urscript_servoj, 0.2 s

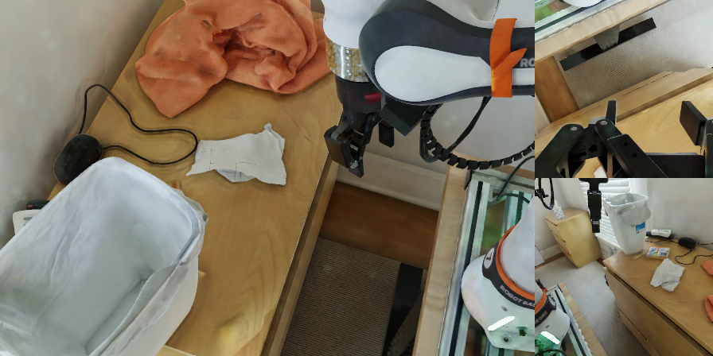R joints -7 -41 -1 -151 4 98 17, 274 -14 306, -21 11 -97, 43 90 0, 62. Camera 275 439 991, 15 -47 -87, -95 -31 0
servoj([-0.1145, -0.7106, -0.0136, -2.6328, 0.0773, 1.7079, 0.2889])
rq_move(77)

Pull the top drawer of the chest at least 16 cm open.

servoj([-0.2042, -0.6701, -0.0694, -2.6636, 0.0384, 1.8043, 0.3234])
rq_move(92)
